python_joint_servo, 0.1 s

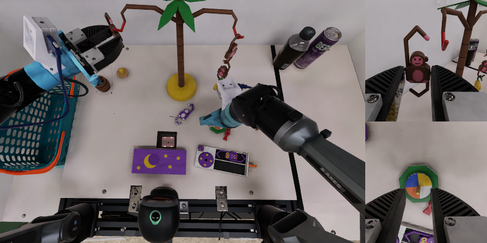R joints 26 94 -59 -3 51 20, 292 -150 60, 15 3 -99, 17 -98 0, 31. L joints 7 96 -56 74 -62 -53, 440 145 262, 65 -76 -7, -76 -65 1, 30. Camera 140 -27 583, 28 1 -96, 1 -100 -1
right.servo_j([0.454, 1.640, -1.029, -0.061, 0.890, 0.355])
right.gripper.move(0.031)
left.servo_j([0.124, 1.672, -0.975, 1.298, -1.077, -0.932])
left.gripper.move(0.030)

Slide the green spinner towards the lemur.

right.servo_j([0.456, 1.667, -0.984, -0.068, 0.805, 0.366])
right.gripper.move(0.030)
left.servo_j([0.085, 1.661, -0.956, 1.275, -1.056, -0.916])
left.gripper.move(0.026)
